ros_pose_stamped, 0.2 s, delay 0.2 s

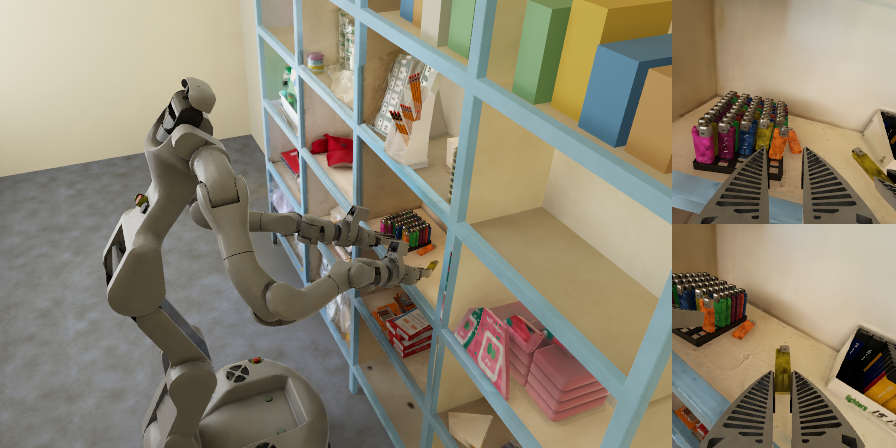R 642 -170 45, 81 34 -48, 50 -82 27, 22. L 615 -6 67, 92 4 -40, 14 -97 22, 45. Base. Camera -183 -1477 1269, 30 77 -56, 93 -37 0
right_pose: {position: {x: 0.6421, y: -0.1704, z: 0.0452}, orientation: {x: -0.807, y: -0.299, z: -0.509, w: 0.022}}
right_gripper: {position: 0.0217}
left_pose: {position: {x: 0.6153, y: -0.0058, z: 0.0672}, orientation: {x: 0.827, y: 0.118, z: 0.547, w: 0.054}}
left_gripper: {position: 0.0445}
base: {forward: 0.0000, left: 0.0000, turn_left: 0.000}

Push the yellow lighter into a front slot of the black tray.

right_pose: {position: {x: 0.6357, y: -0.1610, z: 0.0491}, orientation: {x: -0.775, y: -0.324, z: -0.543, w: -0.006}}
right_gripper: {position: 0.0114}
left_pose: {position: {x: 0.5983, y: -0.0117, z: 0.0701}, orientation: {x: 0.838, y: 0.148, z: 0.514, w: 0.105}}
left_gripper: {position: 0.0463}
base: {forward: -0.0003, left: -0.0002, turn_left: 0.000}
